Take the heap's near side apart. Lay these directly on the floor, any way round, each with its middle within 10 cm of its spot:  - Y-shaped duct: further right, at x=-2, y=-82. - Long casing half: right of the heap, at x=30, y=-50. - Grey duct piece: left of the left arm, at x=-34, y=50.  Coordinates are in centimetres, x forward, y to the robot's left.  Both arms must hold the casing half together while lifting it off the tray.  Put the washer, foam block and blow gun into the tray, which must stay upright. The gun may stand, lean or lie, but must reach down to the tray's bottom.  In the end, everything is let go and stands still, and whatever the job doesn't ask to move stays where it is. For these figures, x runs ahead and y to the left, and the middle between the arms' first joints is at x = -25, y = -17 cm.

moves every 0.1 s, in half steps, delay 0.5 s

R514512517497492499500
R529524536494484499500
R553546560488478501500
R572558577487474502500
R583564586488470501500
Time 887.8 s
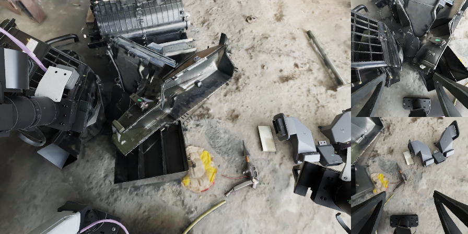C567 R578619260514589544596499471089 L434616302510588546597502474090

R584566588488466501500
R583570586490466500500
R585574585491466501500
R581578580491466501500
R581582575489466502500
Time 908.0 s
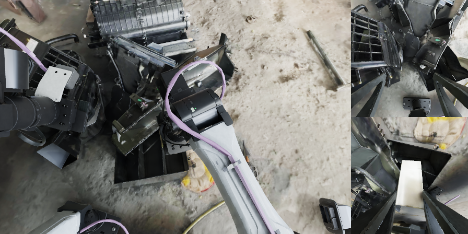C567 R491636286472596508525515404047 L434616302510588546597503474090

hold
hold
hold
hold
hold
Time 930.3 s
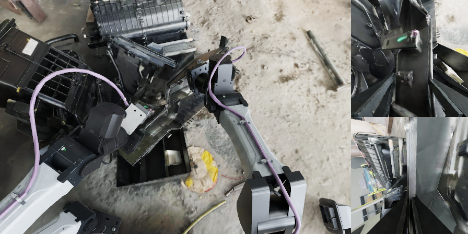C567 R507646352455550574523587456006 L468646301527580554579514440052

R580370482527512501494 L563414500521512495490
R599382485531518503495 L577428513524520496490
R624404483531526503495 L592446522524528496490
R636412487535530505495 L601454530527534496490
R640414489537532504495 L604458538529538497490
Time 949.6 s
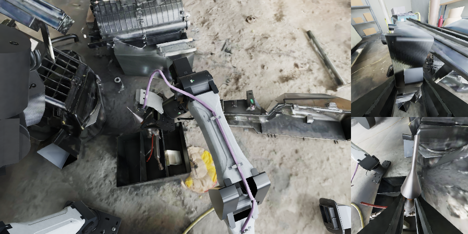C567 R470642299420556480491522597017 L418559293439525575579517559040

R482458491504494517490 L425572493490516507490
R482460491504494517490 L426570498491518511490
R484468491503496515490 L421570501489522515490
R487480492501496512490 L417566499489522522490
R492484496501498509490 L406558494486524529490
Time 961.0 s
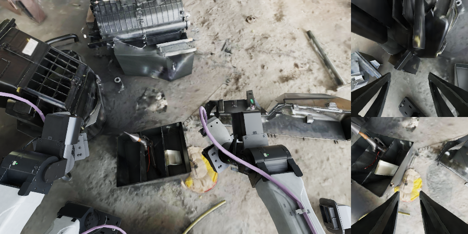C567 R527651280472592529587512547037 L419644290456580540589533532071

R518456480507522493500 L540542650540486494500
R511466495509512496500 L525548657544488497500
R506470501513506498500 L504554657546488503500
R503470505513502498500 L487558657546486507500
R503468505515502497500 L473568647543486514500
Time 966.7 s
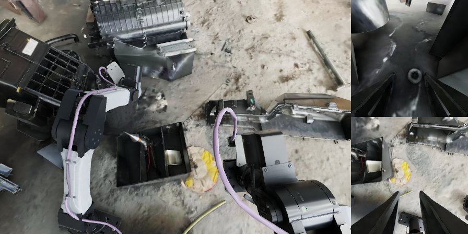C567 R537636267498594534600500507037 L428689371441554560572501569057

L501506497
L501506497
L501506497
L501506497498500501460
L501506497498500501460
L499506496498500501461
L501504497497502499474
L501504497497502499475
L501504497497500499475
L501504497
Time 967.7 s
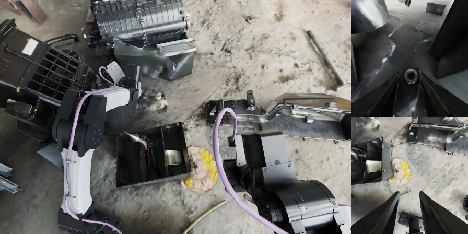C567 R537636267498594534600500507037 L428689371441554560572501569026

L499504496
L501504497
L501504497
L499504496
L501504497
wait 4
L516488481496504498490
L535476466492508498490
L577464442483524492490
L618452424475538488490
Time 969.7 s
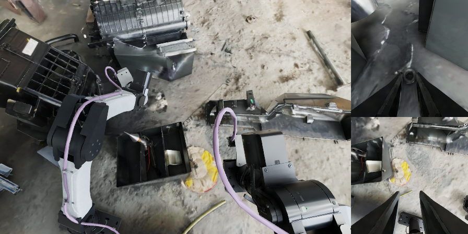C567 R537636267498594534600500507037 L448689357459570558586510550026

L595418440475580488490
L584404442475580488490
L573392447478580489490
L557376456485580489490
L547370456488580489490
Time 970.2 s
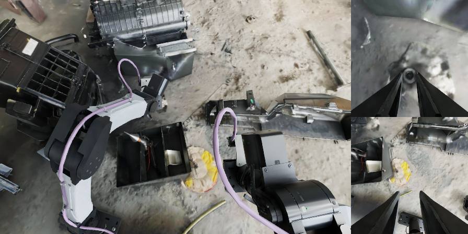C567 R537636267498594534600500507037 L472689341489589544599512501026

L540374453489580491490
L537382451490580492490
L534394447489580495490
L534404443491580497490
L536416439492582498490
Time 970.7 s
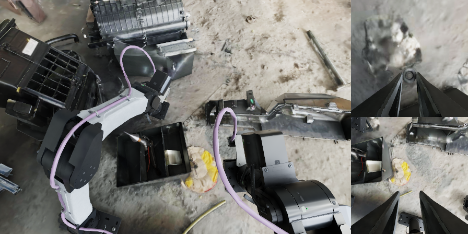C567 R537636267498594534600500507037 L481682328506598520591503458026

L534434436488582501490
L532452434488580503490
L532464437487580506490
L533470441490574507490
L534472447493570505490
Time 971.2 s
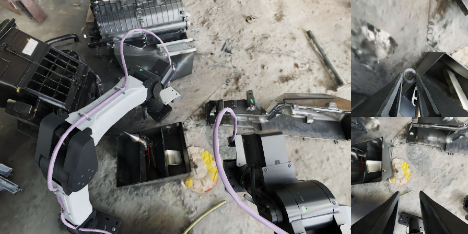C567 R537636267498594534600500507037 L486669317512599499563491423026

L533474463500554500490
L529476478506540498490
L521474498509524496490
L515474511513514494490
L511474519514508493490
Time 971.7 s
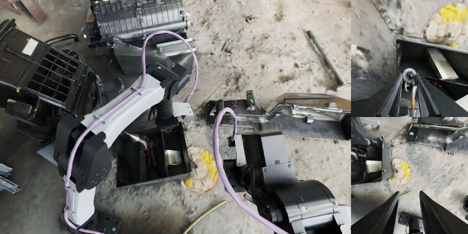C567 R537636267498594534600500507037 L492667303500598479523480405026

L511474519514506493490
L511474519516504491490
L512474521516504491490
L511476519514504493490
L511476516514502493490
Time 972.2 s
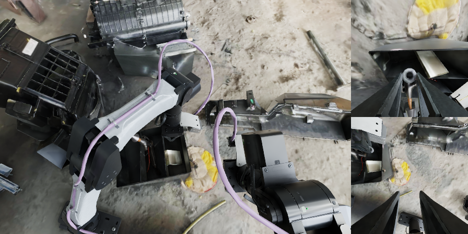C567 R537636267498594534600500507037 L495667298495597475508475403026

L508480512510502493490
L506484505508500494490
L504486502505500497490
L502490499
hold
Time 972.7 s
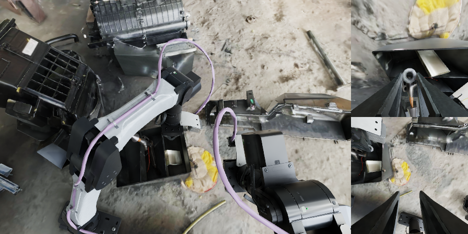C567 R537636267498594534600500507037 L495666300495598478506479403026

hold
hold
L508524504502498499490
L517548508504498495490
L516572506
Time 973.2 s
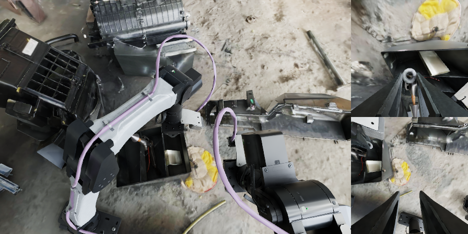C567 R537636267498594534600500507037 L496663300497598482505482402026

L514586503
L511576502502498499490
L509566503
L506556501498498501490
L497558495495498503490
L494548495493498505490
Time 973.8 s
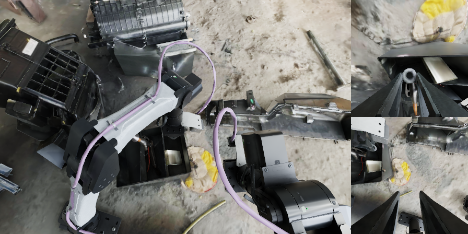C567 R537636267498594534600500507037 L497671300498598482505482402026

L494542495493498505490
L497534495493498505490
L495534493493498505490
L493532493492498506490
L493532493492498506490
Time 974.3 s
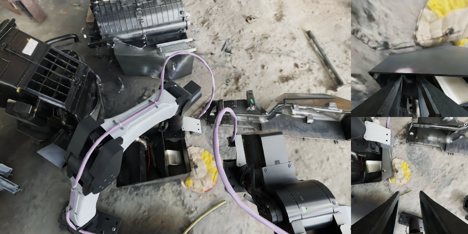C567 R537636267498594534600500507037 L498678300499599484504484401026

L493528493492498506490
L495522493493498505490
L498510497
hold
hold
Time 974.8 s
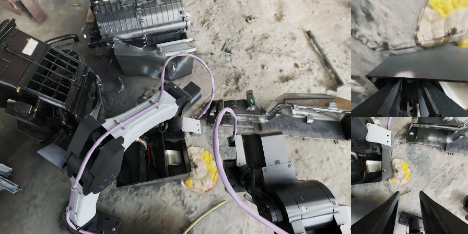C567 R537636267498594534600500507037 L498680300499599484504484401026

L502498499500500500514
L502498499500500500510
L502498499500500500508
hold
hold
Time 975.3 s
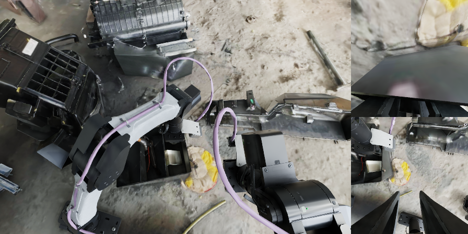C567 R537636267498594534600500507037 L497683299497598482505482402026

hold
L492468491497502502500
L483438482491502504500
L483392485493502500500
L484356491497504492500
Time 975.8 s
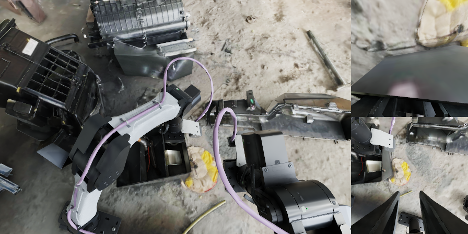C567 R537636267498594534600500507037 L497683299497598481505482402036

L477352501502506479500
L465356509506506469500
L451384514506502469500
L448412516507500471500
L467444508505502479500
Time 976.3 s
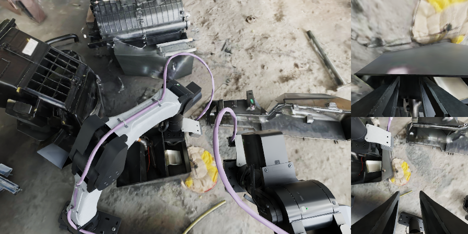C567 R537636267498594534600500507037 L497674298496597478506478403036

L484466499505506487500
L498478494504506492500
L503482491504506495500
L503480493505506494500
L503480493505506494500
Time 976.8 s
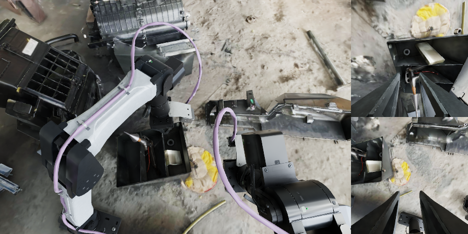C567 R537636267498594534600500507037 L488655303512597481506480402036

L503482493504504495500
L502484496505502497500
L502492499
hold
hold
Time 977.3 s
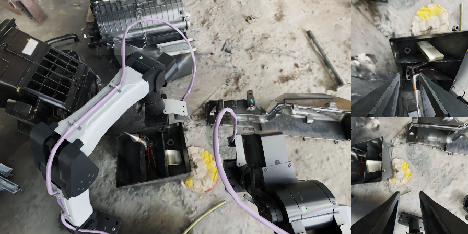C567 R537636267498594534600500507037 L488654303513597480504480402036

hold
hold
hold
hold
hold
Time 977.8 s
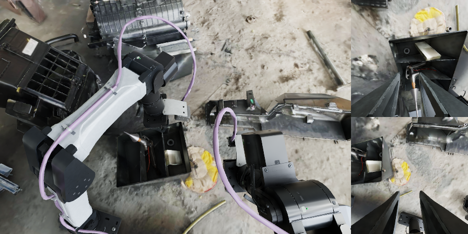C567 R537636267498594534600500507037 L488652302515597482503482402036

hold
hold
hold
hold
hold
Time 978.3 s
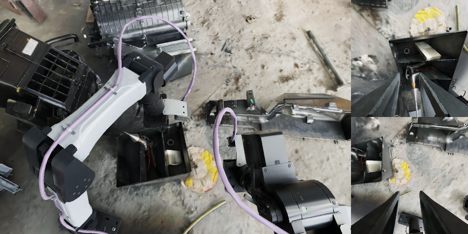C567 R537636267498594534600500507037 L488652302515597482503482402036

hold
hold
hold
hold
hold
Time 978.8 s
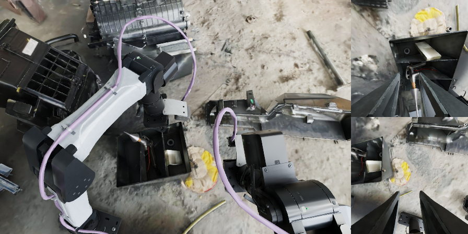C567 R537636267498594534600500507037 L488652302515597482503482402036

done
